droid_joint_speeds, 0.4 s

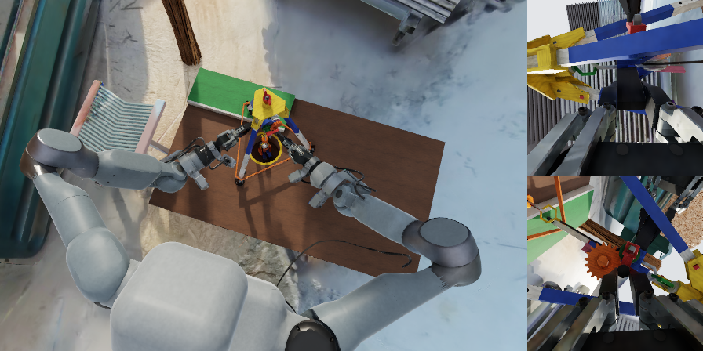R joints -151 -47 67 97 -35 -20 39, 514 -13 410, 48 86 -16, -41 38 83, 13. L joints -10 -37 101 -101 12 22 -56, 518 88 417, 78 -63 7, 11 1 -99, 24. Camera 115 -83 1541, 23 7 -97, 30 -95 0

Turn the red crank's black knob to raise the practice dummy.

[0.10, 0.03, -0.01, 0.18, -0.01, -0.05, -0.11, 1.00, 0.00, 0.00, 0.00, 0.00, 0.00, 0.00, 0.00, 1.00]
